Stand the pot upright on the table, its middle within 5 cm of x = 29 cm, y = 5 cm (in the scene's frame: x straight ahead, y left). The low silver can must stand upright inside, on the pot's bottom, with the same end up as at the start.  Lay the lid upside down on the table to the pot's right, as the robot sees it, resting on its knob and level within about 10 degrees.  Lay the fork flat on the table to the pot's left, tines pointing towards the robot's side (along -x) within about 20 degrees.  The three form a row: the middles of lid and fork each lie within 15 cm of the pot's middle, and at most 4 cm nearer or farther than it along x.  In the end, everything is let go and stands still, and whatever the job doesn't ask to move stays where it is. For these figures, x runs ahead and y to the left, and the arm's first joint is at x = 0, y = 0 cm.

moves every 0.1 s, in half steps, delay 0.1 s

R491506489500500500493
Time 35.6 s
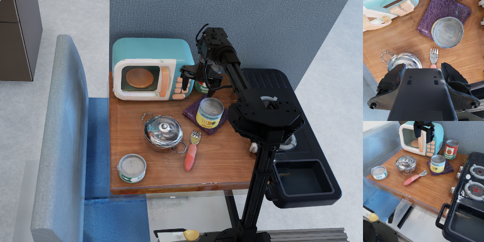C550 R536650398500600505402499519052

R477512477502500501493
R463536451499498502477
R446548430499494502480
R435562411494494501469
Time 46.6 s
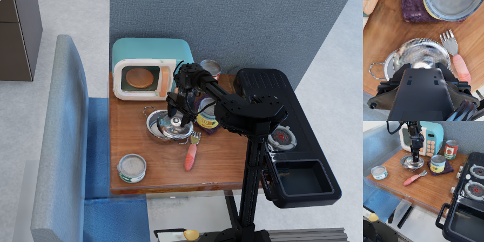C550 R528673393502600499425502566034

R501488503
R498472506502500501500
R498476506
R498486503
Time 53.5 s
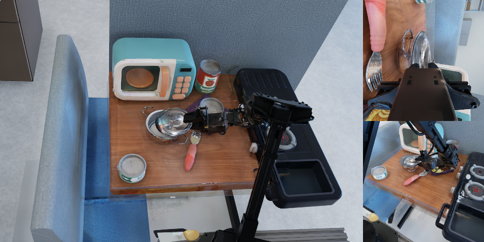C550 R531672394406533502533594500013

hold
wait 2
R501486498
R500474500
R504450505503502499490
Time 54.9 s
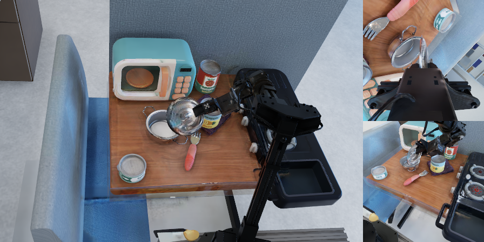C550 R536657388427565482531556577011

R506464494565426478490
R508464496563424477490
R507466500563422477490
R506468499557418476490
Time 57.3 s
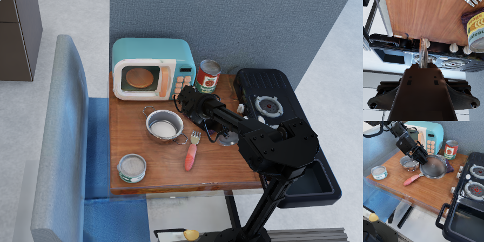C550 R556656378571568521544482412011

R505528489446428459490
R505528489444430458490
R505528489445430456490
R504528491445430456490
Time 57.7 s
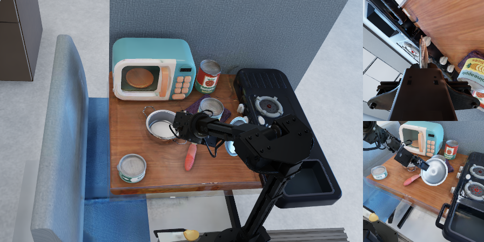C550 R557661376576555535565435460011

R505530489443432455490
R507532490445434453490
R506536487446436452490
R504548491468464472490
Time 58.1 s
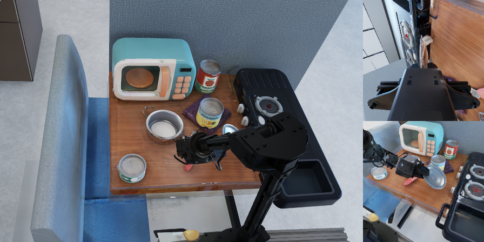C550 R558668374572546552542411521011

R502560494488488492490
R500550500494498501490
R501536506494502506490
R501522506493504510514
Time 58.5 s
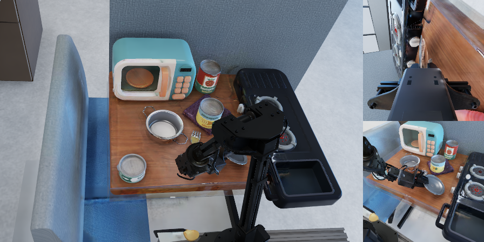C550 R558678373569548554538412530011

R499514502492504512500
R502504501496504509496
R502500504499504504488
R503500502501504503493
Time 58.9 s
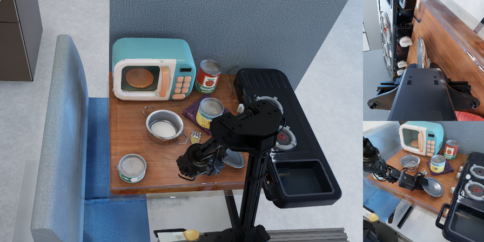C550 R558680373567553552541415534011

hold
R503498502
hold
hold
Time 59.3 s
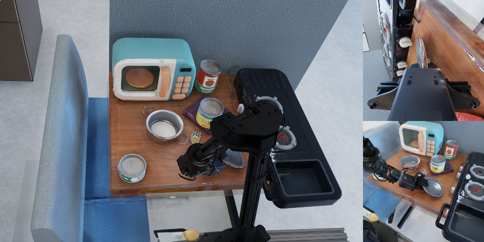C550 R558680373567553551541415534011

hold
hold
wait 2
R499504502497500505504
R500510500492500509500
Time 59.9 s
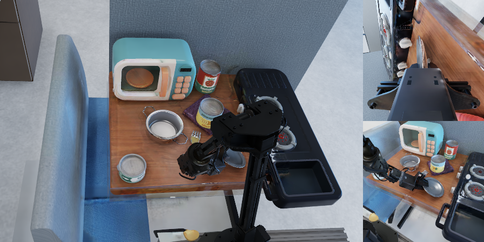C550 R558680373566555551543417534012

R497508491495500504506
R494500484501502498500
R491500482501500496505
R483500486
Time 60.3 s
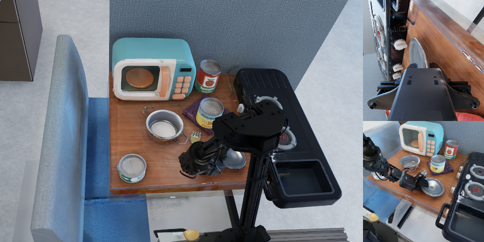C550 R557681372565558549547419535018

R482498483499498497506
R481498482499498497505
R479494481499496497507
R477492480498496496505
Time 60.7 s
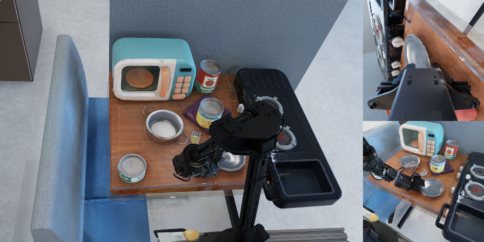C550 R553681370565559549547419534026

R486494486
R493498493498496496500
R501498496
R501498496
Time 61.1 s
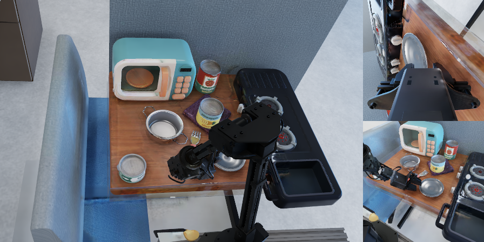C550 R552680369565559549547419535028

R501498496
R502500494
R501500496
hold
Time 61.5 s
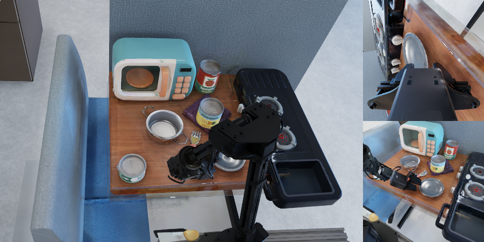C550 R551680368565558549546419536028

hold
hold
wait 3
R501486498
R499474497
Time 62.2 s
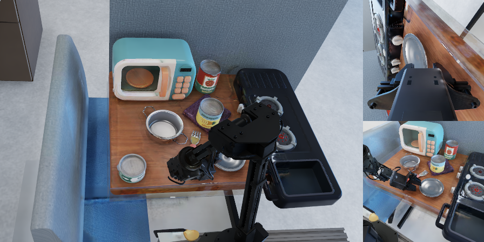C550 R552680368566558549545418536028

R494462506498516513500
R487458513495530526500
R468476522497548551505
R462500525494564570505
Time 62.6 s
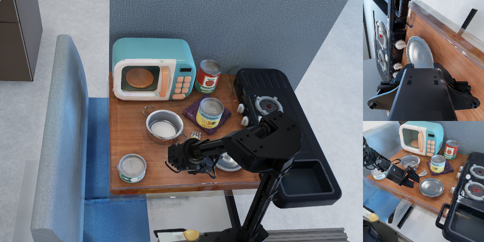C550 R549674367563571531564430531030

R463512526491566575506
R465516527491564575500
R472514524494560570500
R475510527498556564500
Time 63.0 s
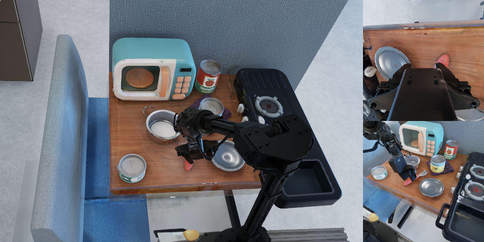C550 R539677369523597502597478496035

R489510517498540542500
R501510510502526523500
R503506507502514511500
R506504506
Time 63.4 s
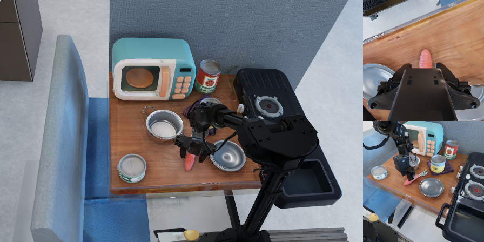C550 R537678370501600499597499477035

R506502509
R504502508
R504502508
R503500507
R503500507
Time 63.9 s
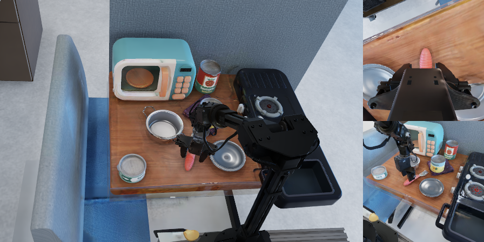C550 R537678371500600498597499476035

hold
hold
hold
hold
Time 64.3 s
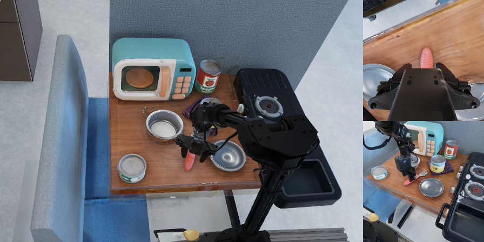C550 R537678371500600499597499476035

R500508500
R502516501
R502528501
R500534500
R501532496
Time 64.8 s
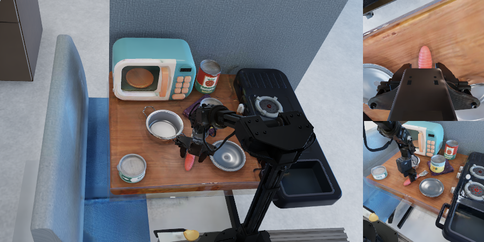C550 R537683373500600501597500476035

R503526495
R503514495500500500465
R502506494500500500465
R501502496500500500478
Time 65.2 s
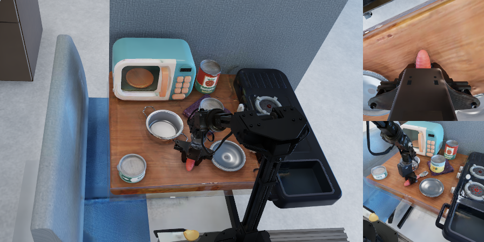C550 R537686372500600501597500476021

R502502497500500500479
R501502496498500499479
R501502496
R500490500500500500490
R498480503
R498484503
R498490506
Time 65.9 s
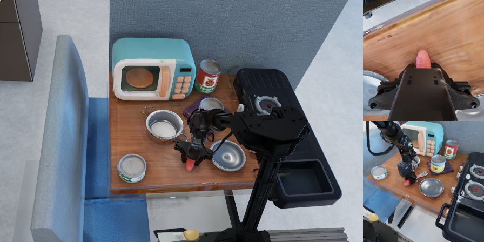C550 R537685372500600500597500476021

R498492503
R498492503
R498492503
R498494503
R499494502
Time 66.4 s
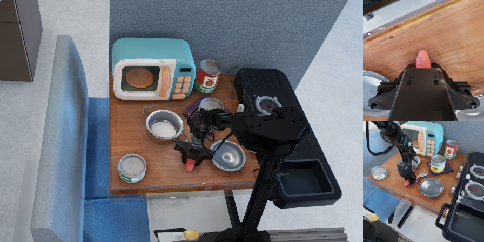C550 R537685372500600499597500476021

R499496502
hold
hold
hold
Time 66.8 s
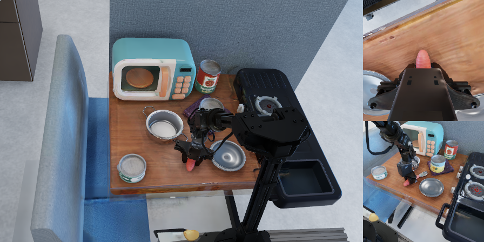C550 R537685372500600499597500476021

R502486501
R504472501501502498490
R496442502503512499490
R487422501503520499490
R477450506503550499490
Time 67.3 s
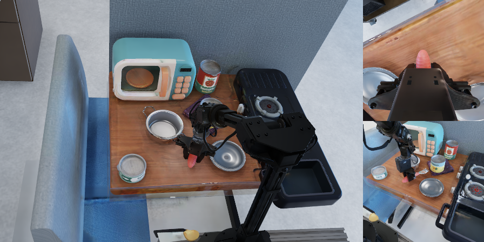C550 R537675371500600498594499466021

R468486508501576498490
R464502503499578497490
R464504503499578497490
R464504503498580499490
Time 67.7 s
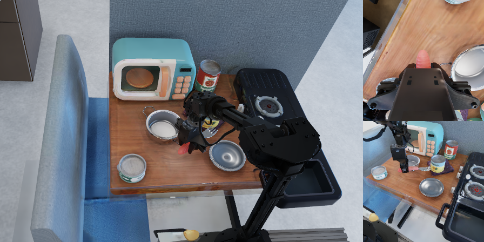C550 R532672373500600500555500417021

R464506503500580500490
R464506503499580497490
R463506502499580497490
R463504502501580498490
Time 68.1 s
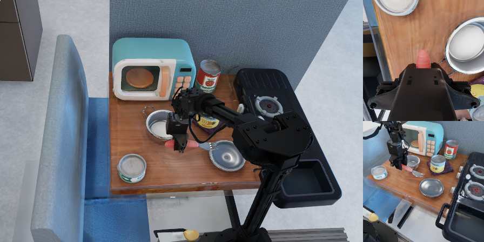C550 R526671374500600501493501400021

R464506500498582499490
R464506500498582499490
R464506503499582497490
R463506502498582499490
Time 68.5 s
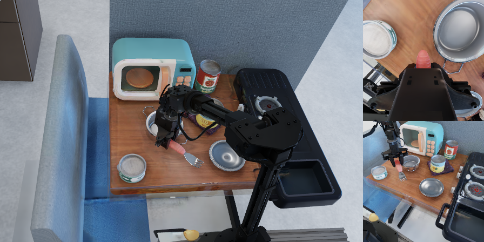C550 R520671374501600501432501427021

R464506503500582500490
R466522504503576499490
R465538506502568501490
R479562496497536501490
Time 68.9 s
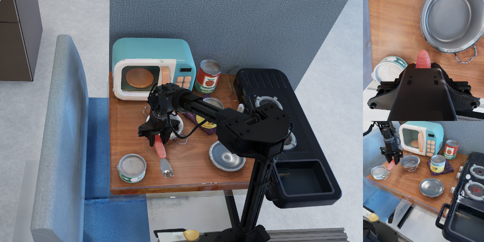C550 R514674374501600500402501480021

R492576487496508499490
R499560487
R503546488
R500526493
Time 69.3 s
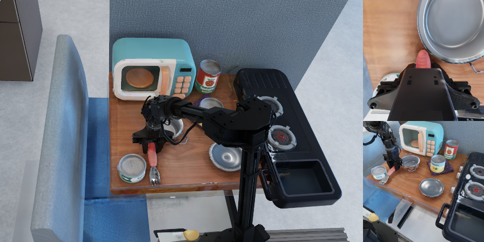C550 R513684374501600501402501483021

R500514493
R500510493498498499514
R499508494498498499513
R500508493498498499511
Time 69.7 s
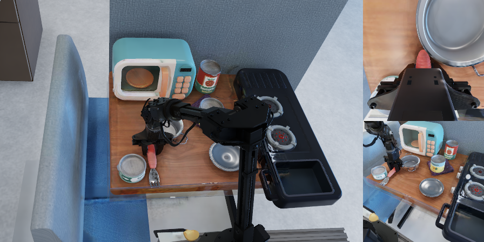C550 R513685374501600501402501483031

R499508494
R498506496
R499506497
R499504497
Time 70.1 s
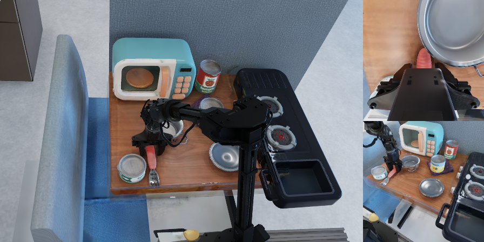C550 R513685374501600500402501482033

R497488501
R494474506502500501500
R496478507
R498490503
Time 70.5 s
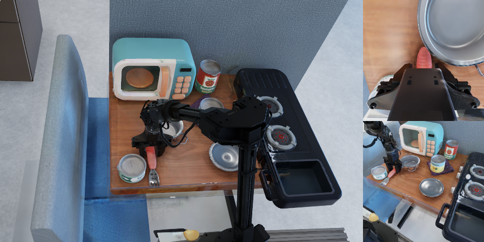C550 R513685373502600499402502482033

R498492503
R498492503
R498492503
R498492503
R498492503
R499496502
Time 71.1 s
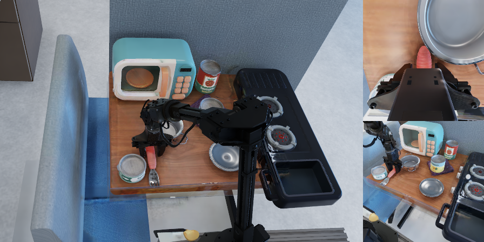C550 R513685373502600499402502482033

R499498502
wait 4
R503486499
R503472499501498498500
R514452519503488499500
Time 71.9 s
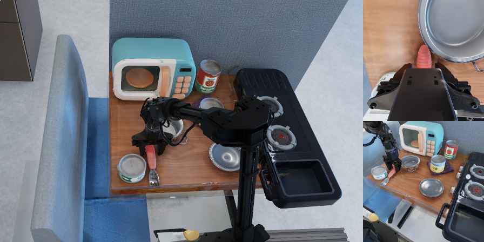C550 R513682373502600499402502482033

R524440536503482499500
R545464573502462501500
R566494602499446502500
R573508607497452501496
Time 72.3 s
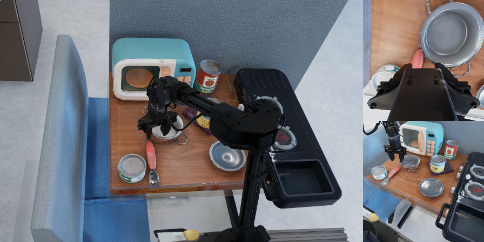C550 R518672386500600502413502450033

R574516595496454499500
R554512567498470499500
R536510543500486500500
R519510518497492501500
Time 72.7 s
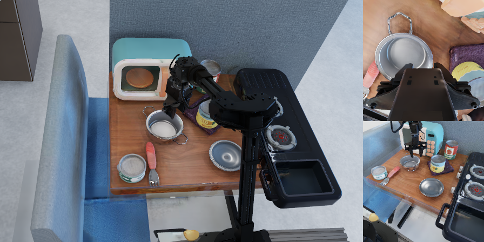C550 R528673401501600502430502428030

R511508505
R509508501
R509508501
R509508501
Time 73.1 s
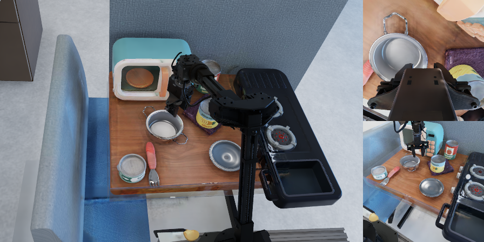C550 R528673401502600502431502427030

R507508500
R506506502
R504504501
hold
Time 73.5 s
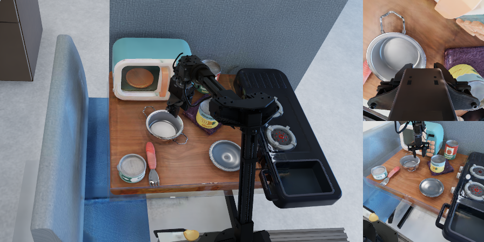C550 R529674402502600501430502428030

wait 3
R495512497
R493526493
R493538493
R493546493500502500500
R496542495
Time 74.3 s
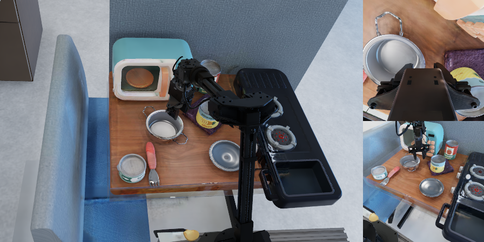C550 R529679402501600501430502429030

R496532495
R494518494498500499470
R496508495498500499470
R496506495500498500484
